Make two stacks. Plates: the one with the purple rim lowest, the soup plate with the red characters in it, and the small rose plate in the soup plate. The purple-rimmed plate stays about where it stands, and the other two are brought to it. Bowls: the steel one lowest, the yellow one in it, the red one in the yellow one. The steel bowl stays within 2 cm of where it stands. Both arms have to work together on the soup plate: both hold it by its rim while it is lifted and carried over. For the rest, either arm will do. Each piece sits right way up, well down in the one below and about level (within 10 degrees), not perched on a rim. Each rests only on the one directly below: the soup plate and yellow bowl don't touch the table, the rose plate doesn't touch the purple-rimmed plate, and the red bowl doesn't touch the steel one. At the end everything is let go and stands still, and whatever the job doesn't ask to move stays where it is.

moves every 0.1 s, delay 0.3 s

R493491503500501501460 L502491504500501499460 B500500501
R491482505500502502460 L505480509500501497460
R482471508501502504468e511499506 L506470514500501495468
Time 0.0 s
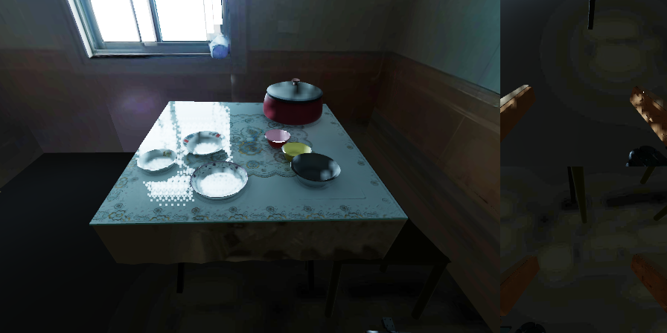C536 R601717324499586551600503497072e608644210 L395721307501585553600499501072e390643194 E500536

R477464510501502505479e514498510 L508463517500502494479
R473455513502502506490 L510454522500503493491
R468449515502504507500 L511448524500503492500
R464447516502504508500 L511444527500503492500
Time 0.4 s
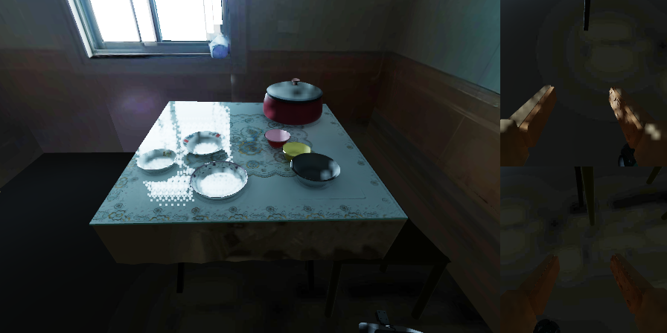C536 R592708326495586552599509495035e608644213 L397713310505586551600494500035e387643197 E500536

R464447517502504508500e486500525 L512443527500504492500
R464447517502504508500e484499529 L513442528501504492500
R464446517502503507500 L512442527500503491500
R464446516502504508500 L512442527500503491500
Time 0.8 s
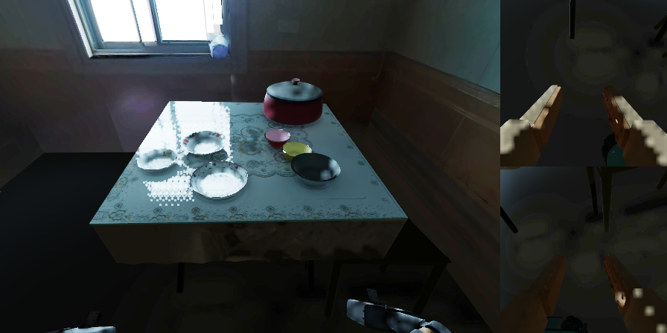C536 R578686332488584554597520490030e602645220 L402692319518586547598482495030e379643210 E500536

R464447516502504508500 L512442528500503492500
R463447517502504508500 L512442528500503492500
R463446517502504508500 L512441528500503491500
R461449517502503508500 L513443529500503491500
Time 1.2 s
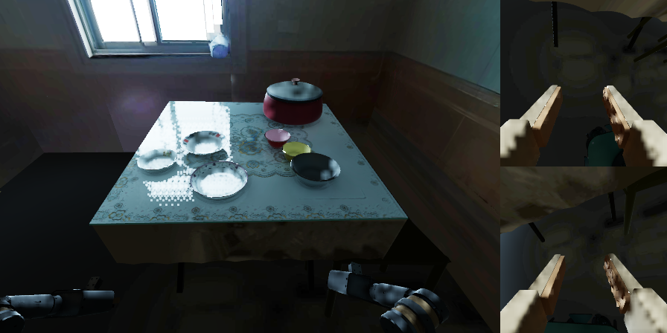C536 R560663339480580556593533486030e592643233 L407669330531585543595470491030e374641230 E500536

R459451518502503508500 L513444531500503492500
R455457519501504508500 L515449536500503492500
R451462520501504509500 L517453541500504491500
R447470521502504510500 L519460545499504489500
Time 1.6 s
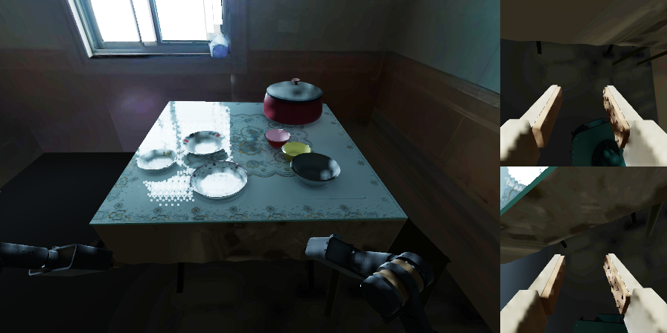C536 R542640346473576559587545482030e578637247 L413645341544581539590457488030e372634253 E500536

R444476522502505510500 L520465549499504488500
R443484521501505510500e465479505 L520473550499504488500
R442490521501505510500e468480502 L519480550499504488500
R449494518501504509500 L516485543499504490500
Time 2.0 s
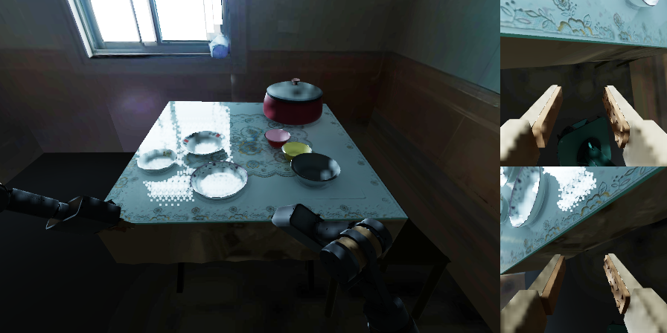C536 R519625355466570563578558478030e563628256 L420628359557575533582445484030e375622274 E500536

R458496516501503507500 L514489537499503492500
R470499512500503505500 L511491528499502494500
R480499509500502503500 L508492520499501495500
R492501505 L504495511
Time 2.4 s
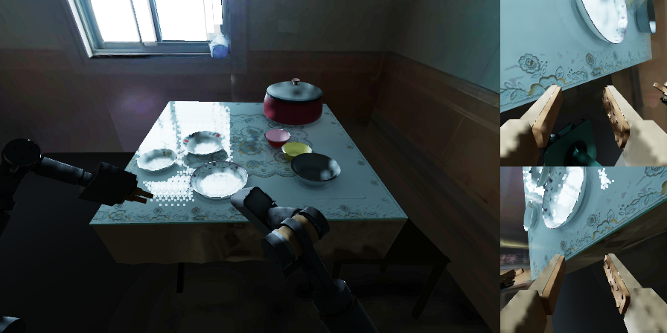C536 R494619363460563567568570476030e551620258 L428622379570566527571432481030e379608289 E500536

R501502502 L501497504
R504502502
R504502502
R504503501
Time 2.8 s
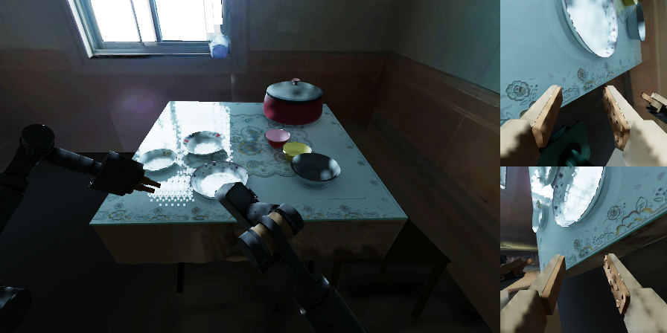C536 R485618365458560568564573475030e548616260 L431620385574562524567428481030e382599295 E500536

R504503501
R502501501
R502501501
R502502501
R502502501
R502501501
R503501501
R503502501
R502502501
R502502501
R502502501
R502501501
R503502501
R502501501
hold
B505500501
B510499501
B515499502
B518498502
B519498502
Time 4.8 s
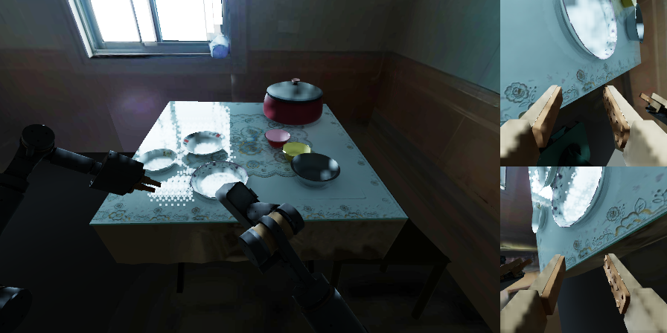C536 R485618366458560568564573475030e548616260 L431619386575562525566428481030e382599295 E500536

B519497502
B519497502
B519497503
B519497503
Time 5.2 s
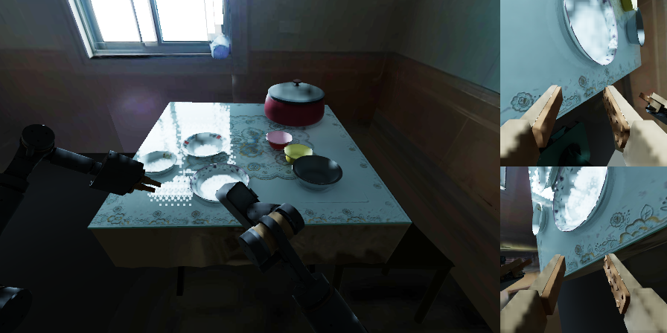C537 R485616363458560568564573475030e548614258 L430617383574562525566428481030e381597291 E500536

B519497503
B519497503
B519496502
B519496502
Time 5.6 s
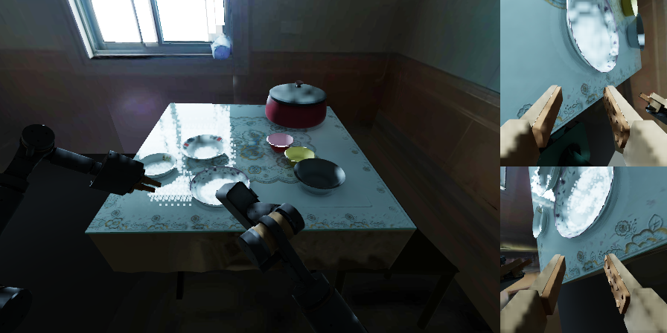C536 R487616365459560568563573474030e548614258 L432617386575562524566428480030e382597295 E500536

B519496502
B519497502
B519497503
B519497503
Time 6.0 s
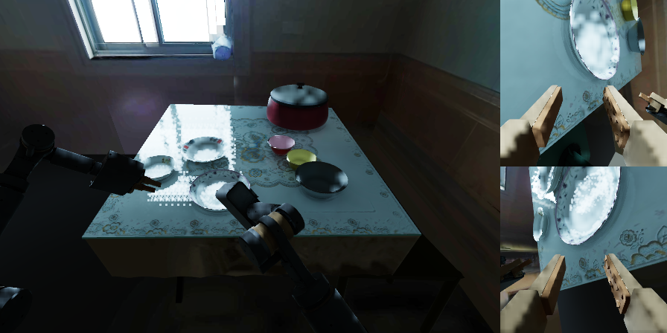C536 R484623365458560567564573475030e547621260 L429624385574562526567428482030e380604293 E500536

B519497503
B520497502
B520497502
B520497502
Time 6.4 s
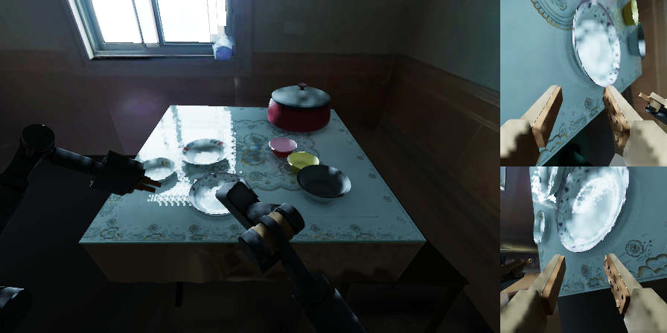C537 R487620364458560568564573475030e549618258 L432621384574562525566428481030e383601292 E500536

B519497503
B519497503
B519497502
B519496502
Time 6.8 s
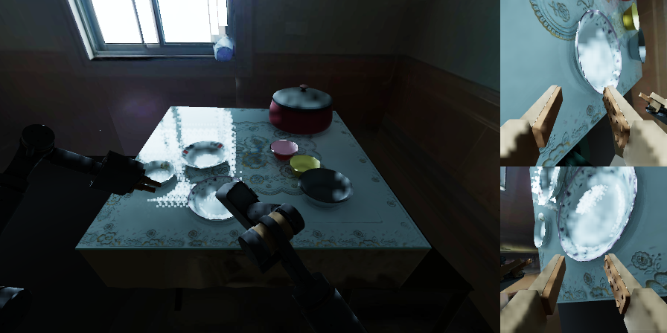C537 R483620370459560568564573474030e545618263 L429621390575562524566428480030e379601299 E500536

B519496502
B519496502
B519497503
B519497503
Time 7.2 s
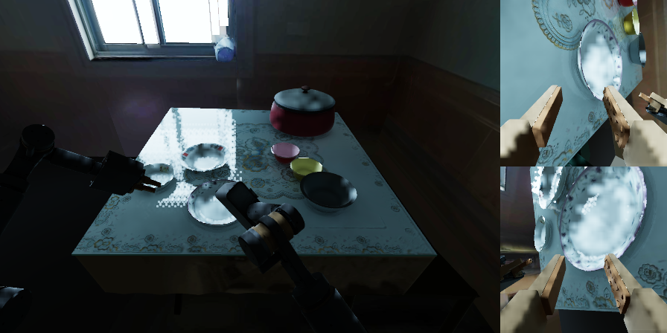C537 R485619364458560568564573475030e547617258 L430620384575562525566428481030e381600293 E500536

B519497503
B519497502
B519497502
B519497502
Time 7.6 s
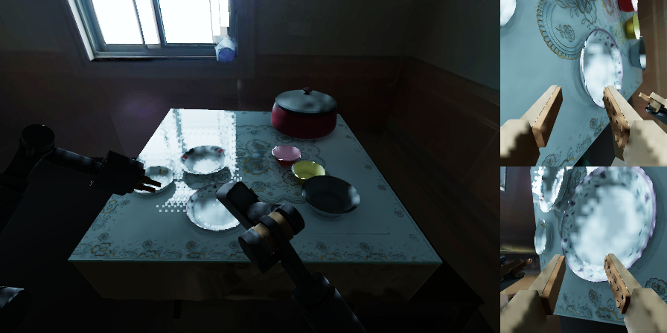C537 R487617369458560568564573475030e550616263 L433619388574562525566428481030e384598297 E500536

B519497503
B519497503
B519496502
B519496502
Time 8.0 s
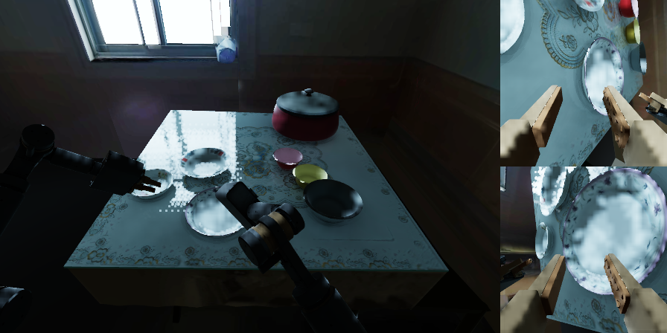C536 R486616363459560568564573474030e547615257 L431618384575562525566428481030e381597293 E500536

B519496502
B519497503
B519497503
B519497503
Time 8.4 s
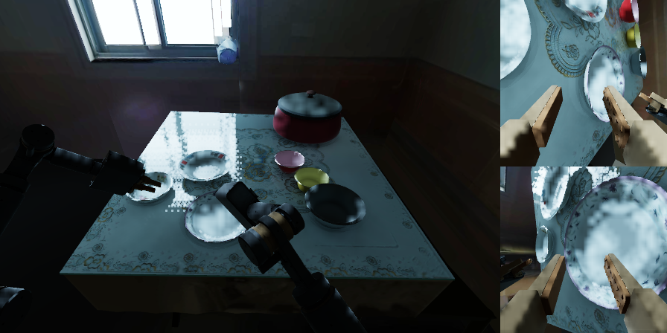C536 R484618363458560568564573475030e546617257 L429620383574562525566428481030e380599291 E500536

B519497502
B519497502
B519497502
B520497502
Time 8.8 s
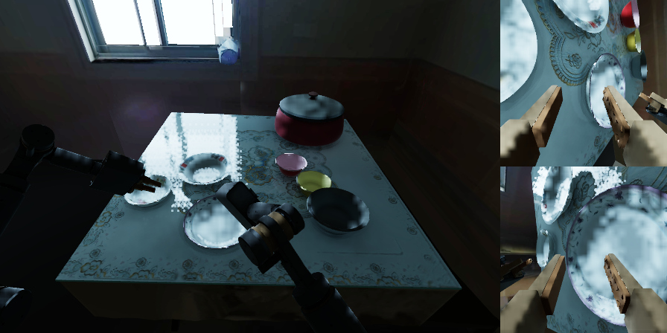C536 R485617364458560568564573475030e548616258 L431619384575562525566428481030e381598292 E500536

B520497503
B520496503
B519496502
B519496502
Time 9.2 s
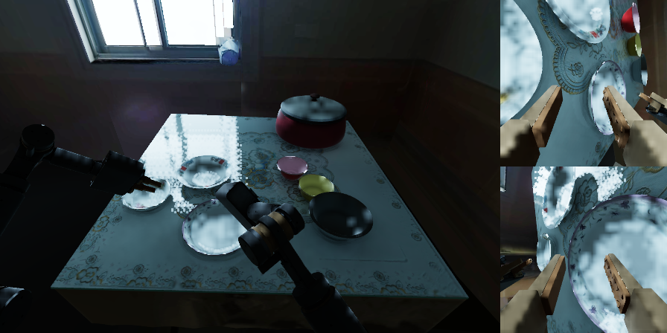C536 R486614366458560568564573474030e548612260 L431616386575562525566428481030e382595295 E500536

B519497502
B519497503
B519497503
B519497503
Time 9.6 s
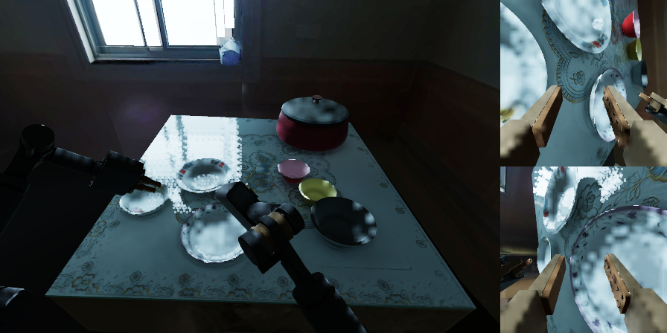C536 R486617364458560568564573475030e548615258 L431618384575562525566428481030e382598293 E500536

B519497502
B519497502
B519497502
B519497503
